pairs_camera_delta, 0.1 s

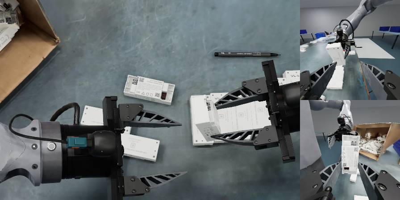R 95 31 641, -96 19 22, -11 -94 33, 37. L 34 67 614, 96 -2 28, 10 96 -27, 63. Camera 857, 0 -30 -95

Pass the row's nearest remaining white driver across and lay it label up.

R: position x=+0 y=-22 z=+21 rotation rx=+1.0 ry=+6.1 rz=-2.0 grip=-13 | L: position x=-4 y=-1 z=+25 rotation rx=+0.8 ry=-5.8 rz=+3.4 grip=+1
